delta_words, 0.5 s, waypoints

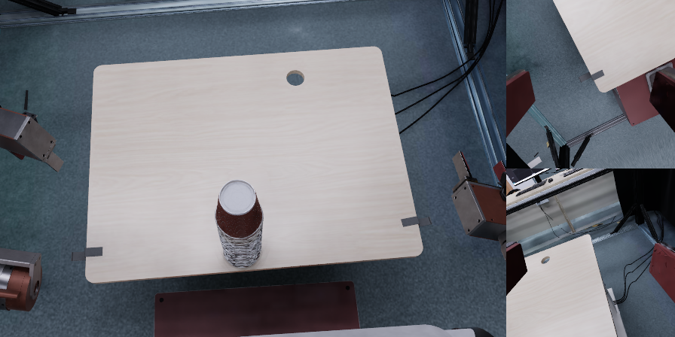R 421 865 354, -4 34 94, 94 32 -7, 84. L -402 865 369, 15 99 -3, 92 -15 -35, 76. Camera 1169, 0 93 37, 100 0 0

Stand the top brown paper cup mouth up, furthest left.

R left 2 up 1 away 2 tipaway 0 L left 1 near 2 tipaway 9 cw 61 tipright 2 close 2
